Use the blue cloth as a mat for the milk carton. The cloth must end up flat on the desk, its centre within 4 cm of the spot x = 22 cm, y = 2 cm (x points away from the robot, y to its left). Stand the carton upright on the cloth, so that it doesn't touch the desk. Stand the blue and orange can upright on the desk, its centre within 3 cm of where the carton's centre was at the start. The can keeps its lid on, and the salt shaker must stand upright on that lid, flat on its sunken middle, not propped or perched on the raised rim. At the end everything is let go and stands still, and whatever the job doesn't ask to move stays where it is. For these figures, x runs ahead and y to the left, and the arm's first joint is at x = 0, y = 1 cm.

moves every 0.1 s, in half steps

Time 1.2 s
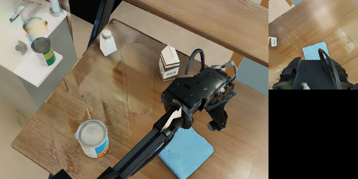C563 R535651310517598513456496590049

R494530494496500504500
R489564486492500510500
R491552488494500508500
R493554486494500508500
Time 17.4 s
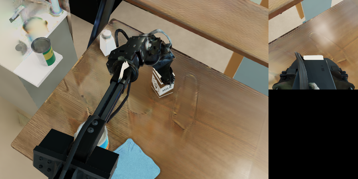C563 R518669342539590519454501589039

R471494435502476500490
R471494435502478500490
R471494433502478500490
R471494433504476500490
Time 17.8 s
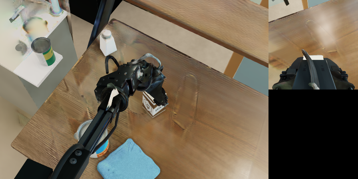C563 R512668329534590525439501579039

R473496435504478500490
R473496435502478500490
R473496433502476500490
R473496435504478500490
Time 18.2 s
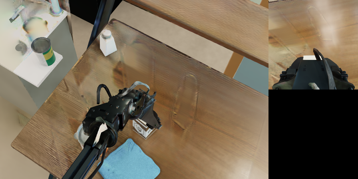C563 R507668315529591531425501566039

R473496435504480500490
R473498433502478500490
R473498435504480500490
R477500441504482500490
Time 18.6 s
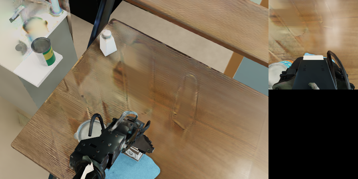C563 R501668302522591536415500552039

R482502451504486498490
R486506459502490498490
R489504469502492500490
R493510482504496500490
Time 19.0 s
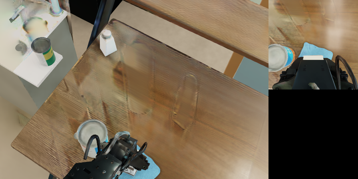C563 R498669295519590538410500545039

R495518488502498500490
R496520490500496500490
R498516492
R498516496
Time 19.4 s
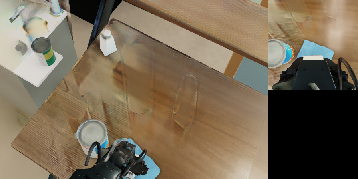C563 R497671293519590539409500542039

R498518498
R498514498
R498514498
R498514498
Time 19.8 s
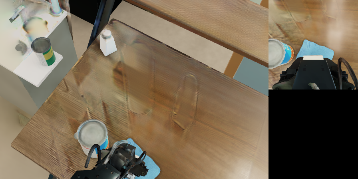C563 R497672293519590540410500543039

R498510498
R498510496
R498510496
R498510498
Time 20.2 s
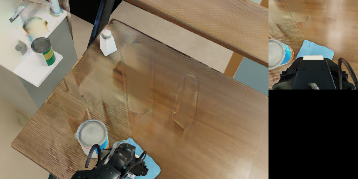C563 R498673294520589541409501542039

R498510498
R496508496
R496506496
R498506498
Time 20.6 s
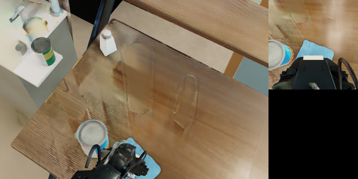C563 R498673294520589541410501543039

R498506496
R498504498
R498504498
R498504498
R498502498
hold
R498502498498500500514
R500502498500500500510
